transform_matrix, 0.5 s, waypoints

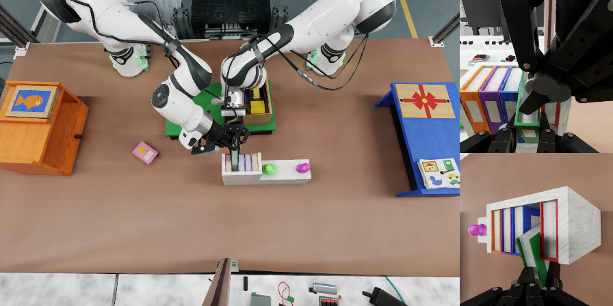R 552 34 226, 13 56 -82, 2 -83 -56, 0. L 555 37 182, 92 2 -39, 3 -100 0, 25. Camera 853 32 1049, -32 -1 -95, 0 100 -1
right matrix: 0.991 0.024 0.133 0.552 -0.055 -0.825 0.562 0.034 0.123 -0.564 -0.816 0.226; gripper: 0.000
left matrix: 0.393 0.026 0.919 0.555 0.009 -1.000 0.025 0.037 0.920 -0.002 -0.393 0.182; gripper: 0.025

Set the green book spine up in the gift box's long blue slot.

right matrix: 0.992 0.022 0.125 0.598 -0.050 -0.836 0.547 0.009 0.117 -0.549 -0.828 0.240
left matrix: 0.392 0.027 0.919 0.556 0.009 -1.000 0.025 0.038 0.920 -0.001 -0.392 0.182; gripper: 0.000
